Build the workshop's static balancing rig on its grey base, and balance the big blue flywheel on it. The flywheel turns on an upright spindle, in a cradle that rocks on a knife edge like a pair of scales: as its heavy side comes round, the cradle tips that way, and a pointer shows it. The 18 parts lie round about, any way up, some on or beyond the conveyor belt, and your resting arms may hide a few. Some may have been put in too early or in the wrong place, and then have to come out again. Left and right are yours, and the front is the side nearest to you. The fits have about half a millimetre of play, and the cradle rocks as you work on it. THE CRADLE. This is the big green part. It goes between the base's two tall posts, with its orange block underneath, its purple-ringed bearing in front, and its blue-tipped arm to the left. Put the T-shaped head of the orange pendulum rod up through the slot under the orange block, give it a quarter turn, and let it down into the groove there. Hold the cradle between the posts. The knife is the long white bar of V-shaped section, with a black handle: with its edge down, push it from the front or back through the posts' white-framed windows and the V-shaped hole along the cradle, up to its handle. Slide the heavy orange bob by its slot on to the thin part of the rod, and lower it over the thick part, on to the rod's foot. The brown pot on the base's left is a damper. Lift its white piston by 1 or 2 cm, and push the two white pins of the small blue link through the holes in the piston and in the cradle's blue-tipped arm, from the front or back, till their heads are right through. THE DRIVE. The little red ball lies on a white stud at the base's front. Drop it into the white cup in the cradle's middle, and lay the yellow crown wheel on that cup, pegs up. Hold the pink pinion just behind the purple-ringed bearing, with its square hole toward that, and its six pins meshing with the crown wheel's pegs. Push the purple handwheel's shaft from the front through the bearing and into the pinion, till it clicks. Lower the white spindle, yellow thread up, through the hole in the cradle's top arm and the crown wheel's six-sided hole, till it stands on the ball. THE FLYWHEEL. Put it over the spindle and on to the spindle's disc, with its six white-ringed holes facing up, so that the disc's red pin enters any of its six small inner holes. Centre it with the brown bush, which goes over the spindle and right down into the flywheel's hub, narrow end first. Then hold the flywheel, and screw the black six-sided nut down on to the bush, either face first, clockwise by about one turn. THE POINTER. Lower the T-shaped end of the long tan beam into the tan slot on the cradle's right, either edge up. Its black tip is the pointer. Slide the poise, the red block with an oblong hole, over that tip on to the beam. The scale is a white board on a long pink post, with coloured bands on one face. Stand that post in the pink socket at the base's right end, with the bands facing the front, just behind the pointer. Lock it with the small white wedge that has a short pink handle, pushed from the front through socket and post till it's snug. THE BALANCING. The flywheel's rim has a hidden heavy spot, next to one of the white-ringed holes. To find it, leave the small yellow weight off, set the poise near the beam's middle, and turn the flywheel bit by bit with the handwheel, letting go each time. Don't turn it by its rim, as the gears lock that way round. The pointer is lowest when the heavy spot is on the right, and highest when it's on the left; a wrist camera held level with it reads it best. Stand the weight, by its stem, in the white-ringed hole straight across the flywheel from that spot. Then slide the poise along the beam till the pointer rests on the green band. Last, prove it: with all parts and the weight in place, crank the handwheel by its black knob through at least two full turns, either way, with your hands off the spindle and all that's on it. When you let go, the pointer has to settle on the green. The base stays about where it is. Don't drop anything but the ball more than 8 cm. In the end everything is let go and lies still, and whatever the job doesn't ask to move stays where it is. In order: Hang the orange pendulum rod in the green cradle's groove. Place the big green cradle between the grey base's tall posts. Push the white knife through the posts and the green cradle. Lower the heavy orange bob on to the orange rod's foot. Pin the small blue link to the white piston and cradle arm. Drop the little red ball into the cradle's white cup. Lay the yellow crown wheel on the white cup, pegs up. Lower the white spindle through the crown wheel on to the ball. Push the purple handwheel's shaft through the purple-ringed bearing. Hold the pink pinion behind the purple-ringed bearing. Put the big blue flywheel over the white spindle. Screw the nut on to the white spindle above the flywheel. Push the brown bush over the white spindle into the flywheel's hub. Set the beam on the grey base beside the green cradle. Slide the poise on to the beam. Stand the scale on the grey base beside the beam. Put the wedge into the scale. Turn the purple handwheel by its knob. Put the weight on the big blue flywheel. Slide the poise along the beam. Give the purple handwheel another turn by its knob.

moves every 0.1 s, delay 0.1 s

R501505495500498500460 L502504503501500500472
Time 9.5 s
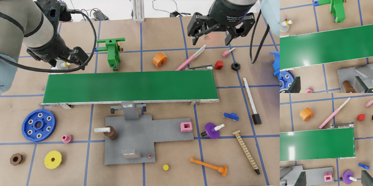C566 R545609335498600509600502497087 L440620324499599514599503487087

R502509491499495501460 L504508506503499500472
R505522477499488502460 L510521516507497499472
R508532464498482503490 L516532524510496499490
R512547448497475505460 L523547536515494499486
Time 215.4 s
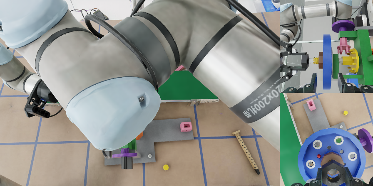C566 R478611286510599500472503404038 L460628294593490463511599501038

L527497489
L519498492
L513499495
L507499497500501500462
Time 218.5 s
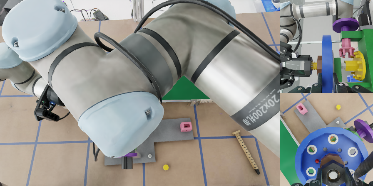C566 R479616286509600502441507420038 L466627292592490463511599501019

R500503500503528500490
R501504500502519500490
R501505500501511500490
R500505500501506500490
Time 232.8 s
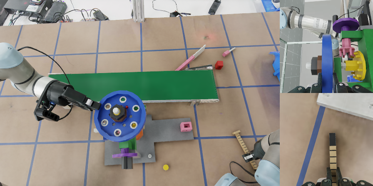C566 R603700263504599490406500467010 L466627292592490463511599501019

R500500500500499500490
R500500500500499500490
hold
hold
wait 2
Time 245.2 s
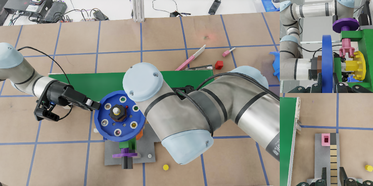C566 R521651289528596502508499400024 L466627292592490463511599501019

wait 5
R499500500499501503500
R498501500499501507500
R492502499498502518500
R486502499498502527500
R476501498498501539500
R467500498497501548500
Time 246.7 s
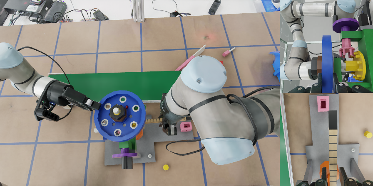C566 R507652288464593496507498400024 L466627292592490463511599501019

R464495500499501536500
R472495500499501528500
R482497500499500518500
R489498500500500511500
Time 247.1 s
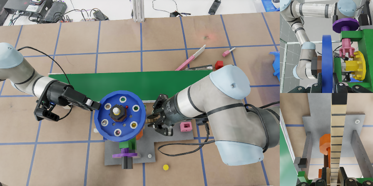C566 R500651288442581495507499400024 L466627292592490463511599501019

R494499500500500505500
R497500500
hold
hold
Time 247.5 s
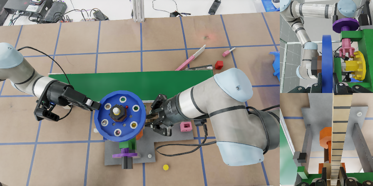C566 R499651288439579496507500400024 L466627292592490463511599501019

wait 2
R499501499
R500500499500500500476
R500500499500500500476
R500500499500500500476
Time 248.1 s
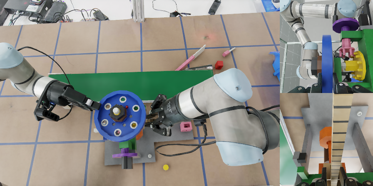C566 R499651288439579495507499400024 L466627292592490463511599501019

hold
R500499500500500500487
R500499500500500500490
R500500500500500500489
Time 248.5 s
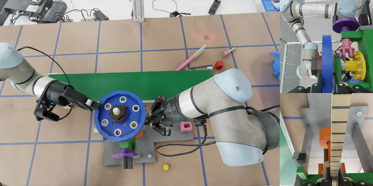C566 R499651287439579495507499400011 L466627292592490463511599501019

R500500500500500500489
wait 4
R500499500500500497490
R500499500500500494490
R500500500501500492490
R501501500501500491490
R501503500500500493490
R501504500500500495490
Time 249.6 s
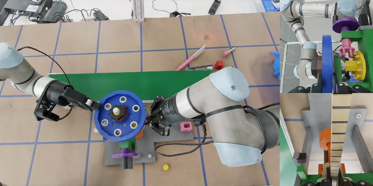C566 R499651287445583496507500400011 L466627292592490463511599501019

R501505500500500497490
R501505500
R501505500
R501506500
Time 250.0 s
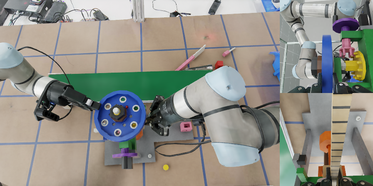C566 R499652287446584496507500400011 L466627292592490463511599501019

R501506500
R501506500
R501506500
R501505500
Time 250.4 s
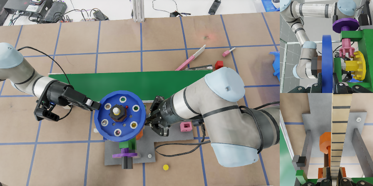C566 R499653287446584496507500400011 L466627292592490463511599501019

R501505500
R501505500
R501505500
R501505500
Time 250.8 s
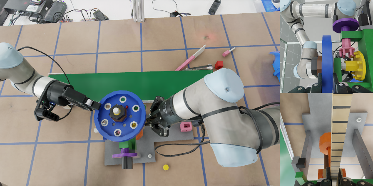C566 R499653287446584496507500400011 L466627292592490463511599501019

R501504500
R501504500
R501503500
R501502500
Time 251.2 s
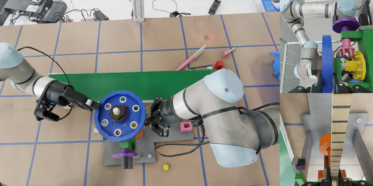C566 R499654287447584496507500400011 L466627292592490463511599501019

R501502500
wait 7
R500500500500500500520
R500500500500500500520
R500500500500500500520
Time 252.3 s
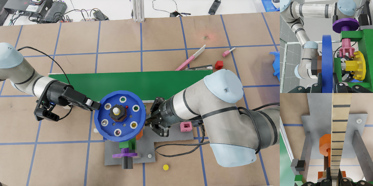C566 R499655287447584496507499400014 L466627292592490463511599501019

R500500500500500500520
R499499501500500501513
hold
hold
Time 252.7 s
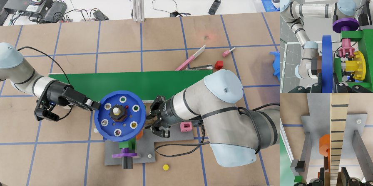C566 R500655287446584496507499400030 L466627292592490463511599501019

hold
hold
hold
hold
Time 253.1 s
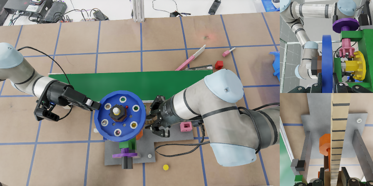C566 R499654288446584496507499400030 L466627292592490463511599501019

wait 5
R504495500
R508489500
R516477502499500499516
R522467505499501499516
R525467513497504498516
R527471520495507496516
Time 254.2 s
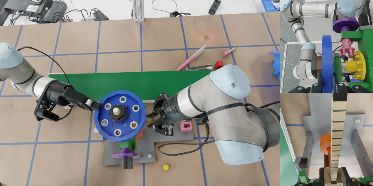C566 R504648289447584495506498400043 L466627292592490463511599501019

R528480534492513494505
R530488546489517492500
R536496563485524489500
R543502576481529486500
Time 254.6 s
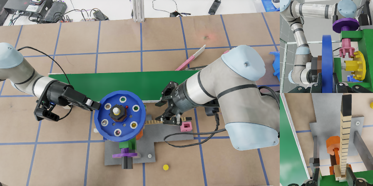C566 R510644297450587495495491400046 L466627292592490463511599501019

R550507585479533485500
R555511590478536483500
R560516591478537483500
R563519591479538482500
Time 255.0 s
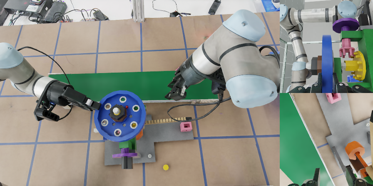C566 R521646318460592492466477409046 L466627292592490463511599501019

R567523588480538482500
R569526585480538481500
R573529581481538481500
R575532578481538481500
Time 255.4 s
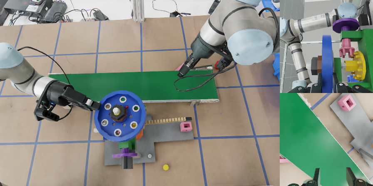C566 R539652342473595486432471432046 L466627292592490463511599501019

R578535574482538481500
R580538571483538480500
R582541566483537480500
R584544562484537479500
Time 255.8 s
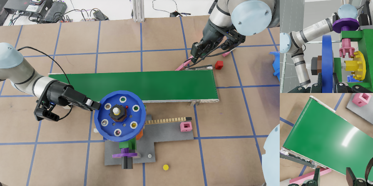C566 R558661360484596479411476461046 L466627292592490463511599501019

R585546556485536479500
R585547551485535479500
R577544542487531481500
R569540535489527483500
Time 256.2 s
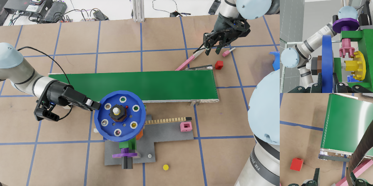C566 R576671372492596472401488488046 L466627292592490463511599501019

R553532525492521487500
R540524518494516490500
R526516511496510494500
R515510506498506496500
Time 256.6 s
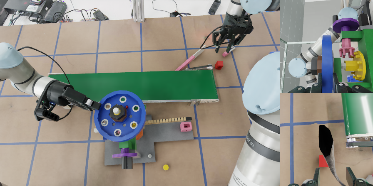C566 R588678378497594466400499505046 L466627292592490463511599501019

R508505503499503498500
R504503501
R502501500
hold
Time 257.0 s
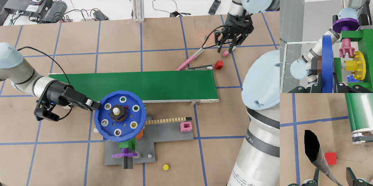C566 R590679379498594466400500507046 L466627292592490463511599501019

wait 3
R499505498
R499511496
R499523492
R499534488
R499538486
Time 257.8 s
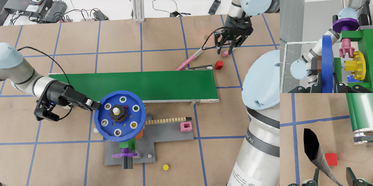C566 R590684377498594466400500508046 L466627292592490463511599501019

R499538486
R499536486
R499534487
R499529489
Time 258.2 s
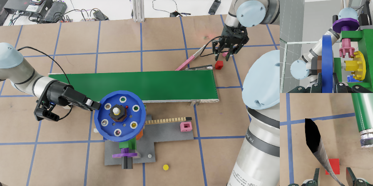C566 R590693374498594466400500508046 L466627292592490463511599501019

R499525491
R499518493
R499511496
R500506497499500500460
